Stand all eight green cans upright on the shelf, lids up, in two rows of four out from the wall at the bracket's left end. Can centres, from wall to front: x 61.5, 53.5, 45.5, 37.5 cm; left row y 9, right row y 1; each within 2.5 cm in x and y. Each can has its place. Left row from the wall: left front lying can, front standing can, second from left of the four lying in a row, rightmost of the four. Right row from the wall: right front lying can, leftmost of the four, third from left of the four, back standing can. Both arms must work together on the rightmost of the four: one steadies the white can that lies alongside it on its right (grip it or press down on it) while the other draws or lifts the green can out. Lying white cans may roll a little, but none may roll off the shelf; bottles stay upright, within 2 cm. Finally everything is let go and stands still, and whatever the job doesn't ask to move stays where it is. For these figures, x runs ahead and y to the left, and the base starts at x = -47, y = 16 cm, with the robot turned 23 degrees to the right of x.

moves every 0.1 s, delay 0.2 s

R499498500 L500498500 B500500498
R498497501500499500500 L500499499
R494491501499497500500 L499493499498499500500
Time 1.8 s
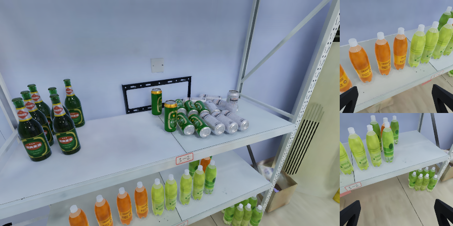C527 R578660329499537593600499501089e574651170 L455658327502535594600499498089e459650168 E500527

R491486501498495499500 L498488499497499500500
R487478501499493499500 L497480499497499500500
R485473502499492499500 L496475499497498499500
R483471502499492499500 L496473499496498499500
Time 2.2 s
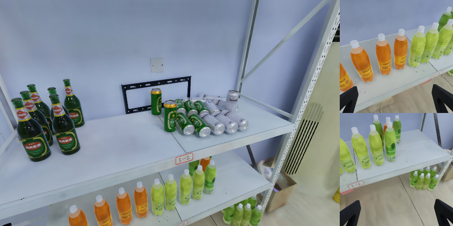C527 R576657328496538592600499505089e575651171 L454654326501537593600500499089e459650169 E500527

R483471502499492499500 L497472500496499499500e495505513
R483472502499492499500 L497472500497499500500e493506514
R483472502498492499500 L496472500497499500500
R482472502499492499500 L495473500496498500500
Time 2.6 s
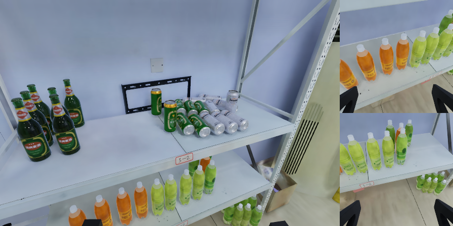C527 R570646329487540591599499515089e580652174 L452643326500541591600499501089e458652173 E500527

R482471502499492499500 L496472500496498500500
R482473502499493499500e519504523 L497471500497498499500
R482472502499493499500e519504525 L496471500497498499500e398488521
R483472502499494498500 L496471499495500501500e374479527
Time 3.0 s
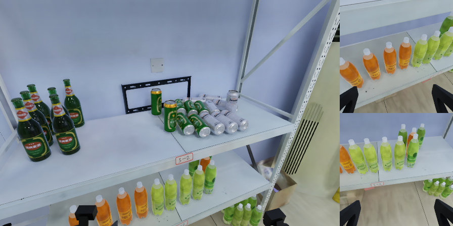C527 R563636328477543588597500525089e586654181 L450632326498545589600499503089e454654179 E500527

R483472503500494498500 L493466498494500502500e367472536
R480472502500494499500 L493461497492499502500e366464546
R482472501499493497500e606473553 L493454497492499502500e371460555
R480469501498492496500e612464566 L492452496490499502500e378456562
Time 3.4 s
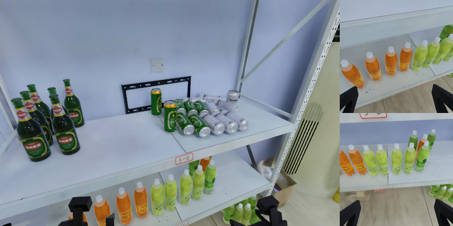C527 R555626329470543585595501533089e594655190 L448625326497546589600497505089e437653184 E500527

R474464500498491497500e595456565 L491449495489499503500e403454555
R472460500498491496500e579448561 L491446494489499503500e421447545
R472459500497491496500e563443555 L490446494492501503500e439443534
R481470500498493496500e554440539 L493460495492499504500e463449519
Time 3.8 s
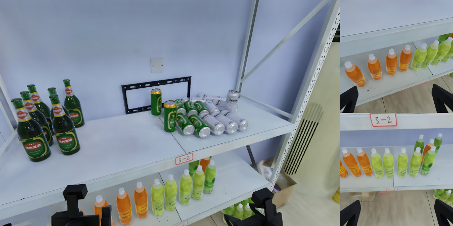C527 R550620329466544583593501538089e613649201 L447616326497550587600495507089e416646193 E500527

R485472502500495496500e539445530 L492467498496500503500e480456508
R494482503500498497500e530448515 L498481499495499501500
R490481502499497498500 L499481498495498500500
R488474502499497498500 L495477498497499500500
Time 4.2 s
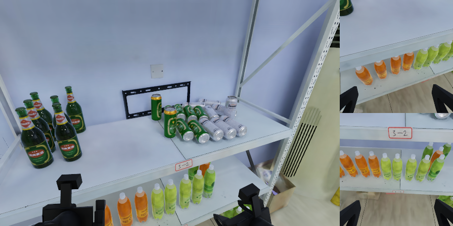C527 R540619331461545580590500544089e626642215 L443610329496553584600498506089e400640204 E500527

R490478502e514455514 L497482498495498500500
R489475504501498500500e516454518 L496480499496499500500
R495484502 L499487499495498500500
R494479504500499498500 L497481498495498501500
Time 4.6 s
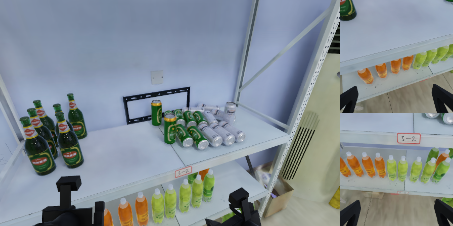C527 R538621330457547578588501548089e634637218 L446611328496556583600498507089e404638202 E500527

R486474502499498498500e504462518 L495477498497499500500
R487480501e509458516 L498482498495498500500
R489473505501498499500 L496480499496499500500
R500480507 L498487498494498500500
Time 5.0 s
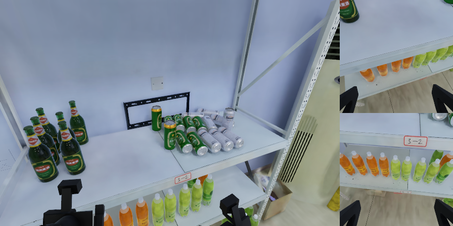C526 R528623327455549575586502550089e632631220 L440610326495558581600498508089e400634199 E500527

R490480502500498499500 L496482498496499500500
R491485501e505462507 L497487498495498501500
R487479502500498500500e502463513 L498481498495498501500
R485472504500498499500 L495476498497499500500
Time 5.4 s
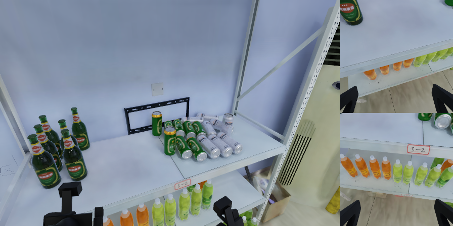C526 R532628330453548574585501553089e641630227 L445615327493561579599498510089e408635199 E500527

R493476506 L497481498495498500500
R488477503501498499500 L496481498496499500500
R489484501e498467506 L499488498495498500500
R483479500e494469510 L497482497496499500500
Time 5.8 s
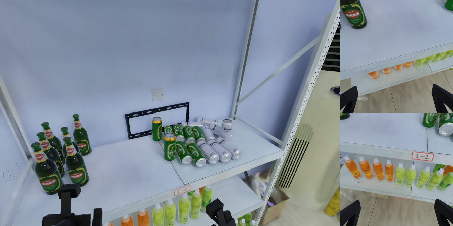C526 R524634331453549574584499554089e635632230 L439621328493563578599498510089e402637199 E500527

R491480504 L498486498495498501500
R487475505501499500500 L498482497495498501500
R481473503500498500500 L495476498497499500500
R482479500 L497482498495498500500
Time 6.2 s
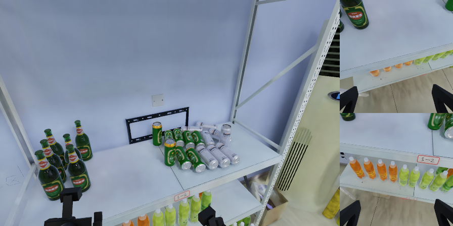C526 R519639329452549573583500555089e633631229 L438623326492565576599498511089e402635196 E500527

R485479502 L498484498495498501500
R488480502500498500500 L498485497494498501500
R489483501e494469506 L498486497495498500500
R490484502 L499490498496498500500
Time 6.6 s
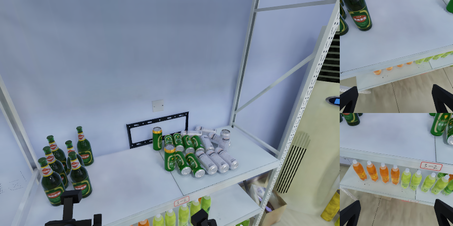C526 R514640333450550571582500557089e631629236 L436623329491567574599499513089e403632199 E500527

R495488503 L499495498497499500500
R497493502 L500500498
R497496501 L500503498
R497498501 L501504498
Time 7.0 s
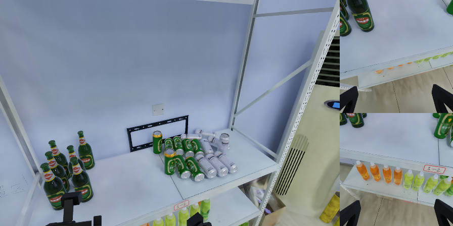C526 R511650329450550571582501558089e628637231 L435632326492568573599499513089e401639196 E500527

R497497501 L501504498
R497497501 L500503498
R498497501
R499498501
hold
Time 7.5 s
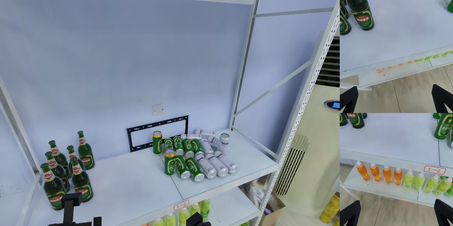C526 R510650329450550571582501558089e627637231 L435634326492569572599499513089e401639195 E500527

L500498500
R500498500 L500498500
L500498500
R500498500 L500498500
R500498500 L500498500
R500498500 L500498500
L500498500
R500498500 L500498500
R500498500 L500498500
L500498500
L500498500
L500498500
L500498500
L500498500
L500498500
L500498500
E540627
R500498500 E540627
R500498500 E522586
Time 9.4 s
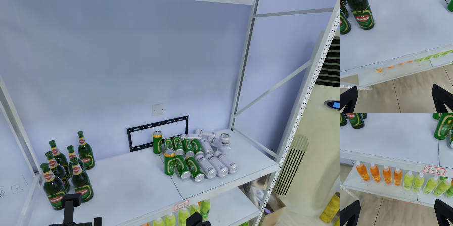C526 R510650329450550571582500558089e627638231 L435634326491569572599499513089e401639195 E501530

E501522
hold
B504497503
B508494505
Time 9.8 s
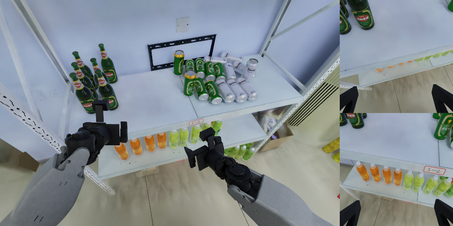C552 R522642324459550577589500547089e626629212 L448625330501569572600499500089e397631205 E508552

B512491506
B515489506
B516488507
B517488507
B517488507
B517488507
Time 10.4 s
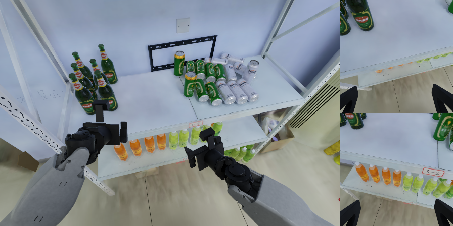C551 R525646329460550577589500546089e627633216 L450629336501569572600499499089e399635211 E508552

B517488507
B516488507
B516488507
B516488507
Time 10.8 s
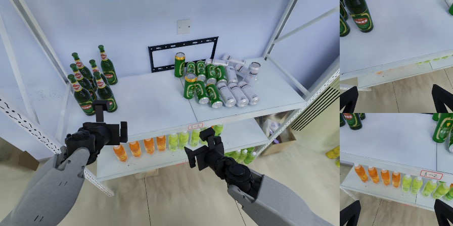C552 R525642331460550577589500546089e628629218 L451626338501569572600499499089e399631213 E508552

B516488508
B517488507
B517488507
B517488507
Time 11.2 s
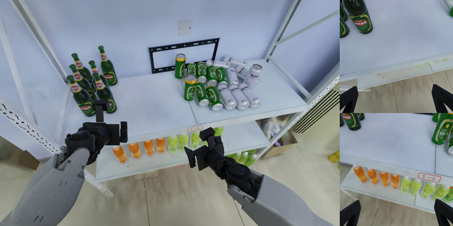C553 R528639327460550577589500546089e630627214 L453623333501569572600499499089e401628209 E508552

B517488507
B516488507
B516488507
B516488507
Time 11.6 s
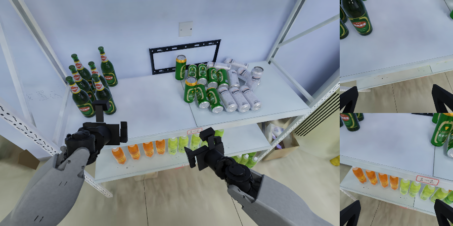C553 R522646326461550577589500545089e624633212 L448629334502569572600499498089e395635210 E508552

B516488507
B517488508
B517488507
L500498500 B517487507
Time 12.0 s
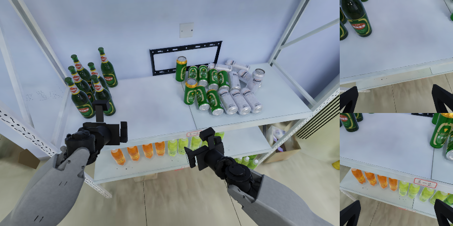C552 R523645327460550577589500546089e627632215 L449628334501569572600499499089e398634209 E508552

B516487507
B516487507
L500498500 B516488507
B516488507
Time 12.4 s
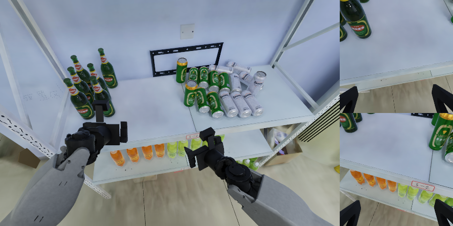C552 R526644325460550577589500546089e629632212 L452628332501569572600499499089e400633207 E508552

B517488507
B517488507
R500498500 B517488507
B516488508
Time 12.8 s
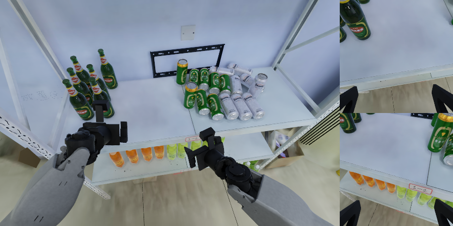C552 R525641328460550577589500546089e628628216 L451624335501569572600499499089e399630210 E508552

B516488507
B516488507
B516488507
B516487507
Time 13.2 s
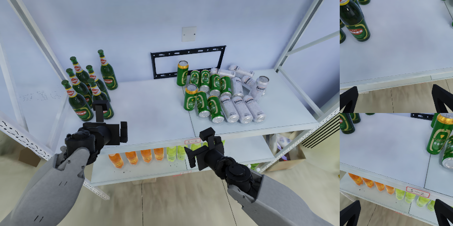C552 R525647326460550577589500546089e627635213 L450631333502569572600499498089e398636209 E508552

B516487507
B517487507
B517488507
B517488507
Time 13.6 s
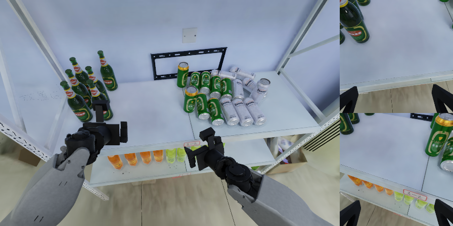C552 R521648323460550577589500546089e624636210 L447632330502569572600499499089e395638206 E508552

B516488507
B516488507
R500498500 B516488507
R500498500 B516488507
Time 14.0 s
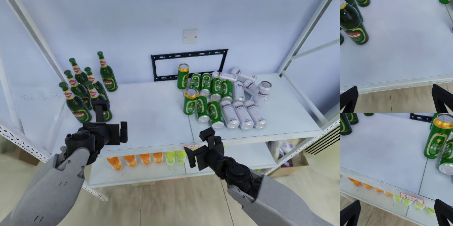C552 R523644325460550577589500545089e625631212 L448627332502569572600499498089e396633208 E508552

B516488507
B516488507
B516488507
B517487508
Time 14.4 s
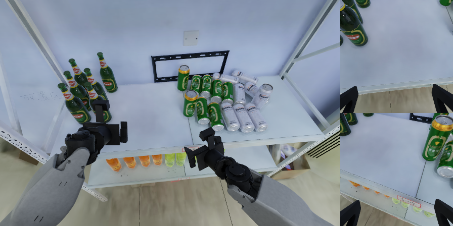C552 R524645327460550577589500546089e627632214 L450628334501569572600499499089e398634210 E508552

B517487507
B517487507
B517488507
B516488507
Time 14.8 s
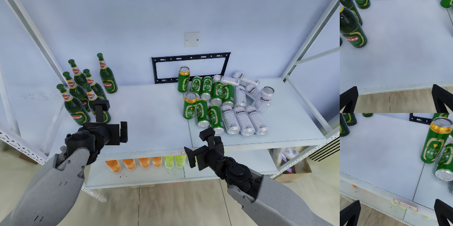C552 R524644324460550577589500546089e627632211 L450628331501569572600499499089e398633207 E508552

B516488507
B516488507
B516488507
B516488507
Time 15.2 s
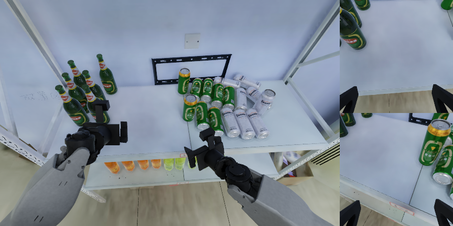C552 R527647324460550577589500546089e630634212 L452631330501569572600499500089e401636206 E508552

B516487507
B516487508
B516487508
B516488507
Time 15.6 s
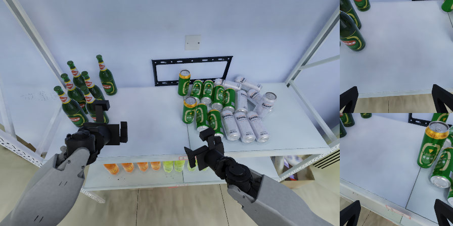C552 R527643326460550577589500546089e630631213 L453627333501569572600499499089e401632208 E508552

B516488507
B516488507
B516488507
B517488507
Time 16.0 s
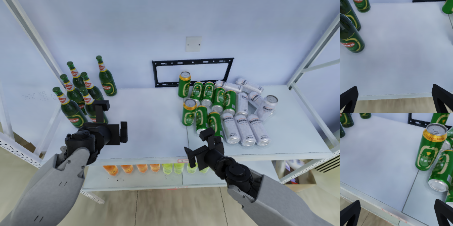C552 R523644328460550577589500545089e625631215 L448628335502569572600499498089e396633211 E508552

B517488507
R500498500 B517487507
B516487507
B516487507
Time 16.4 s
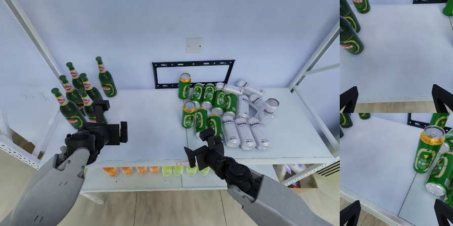C552 R524643326460550577589500546089e627631213 L449627333501569572600499499089e398632208 E508552

B516488507
B516488507
B516488507
B516488507
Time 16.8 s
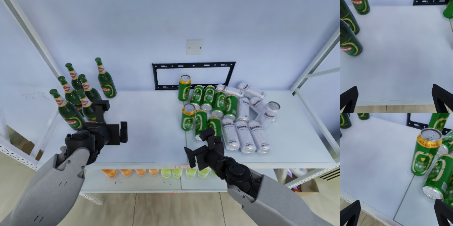C552 R527644327460550577589500546089e630632215 L452628334501569572600499500089e401633209 E508552

B516488507
B516488507
B516487507
B516487508
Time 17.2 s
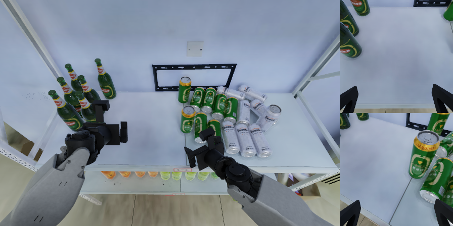C552 R520647324460550577589500545089e622634211 L445631332502569572600499498089e393636207 E508552

B516487508
B516488507
B516488507
B516488507
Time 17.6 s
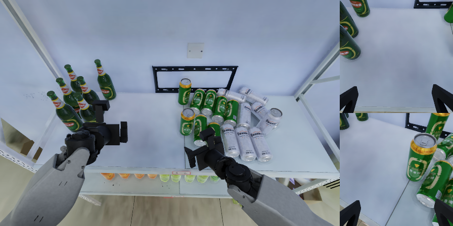C552 R524644325460550577589500546089e627632212 L449628331501569572600499499089e398633206 E508552

R500498500 B516488507
B516487507
B516487507
B516487507
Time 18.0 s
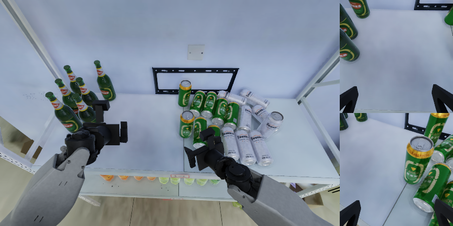C552 R523643325460550577589500545089e625630211 L448627332502569572600499498089e396632208 E508552

B516488507
B516488507
B516488507
B516488507
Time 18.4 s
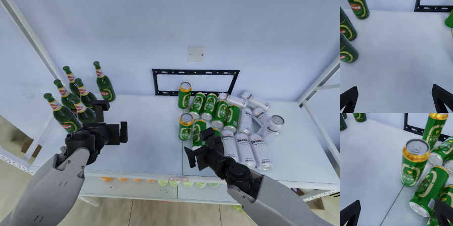C552 R524644326459550576588500547089e628632215 L449628331500569572600499501089e400634206 E508552

B516487507
B516487507
B516487507
B516488507
